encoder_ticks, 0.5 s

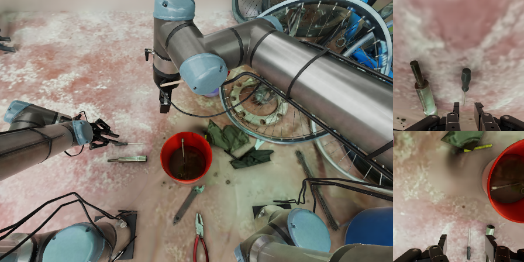R joints 116 -86 97 -106 -80 -64, 406 88 269, 0 21 -98, -100 0 0, 56. L joints 99 -81 134 -135 -132 102, 374 326 68, 0 -67 -74, 100 0 0, 24. Camera 63 11 743, 44 -6 -89, -6 -100 3
3364,1071,3152,837,1143,1322,56,3175,1127,3574,514,551,3210,24

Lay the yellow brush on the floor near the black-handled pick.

3411,1043,3213,811,1133,1264,56,3175,1126,3572,517,551,3211,24
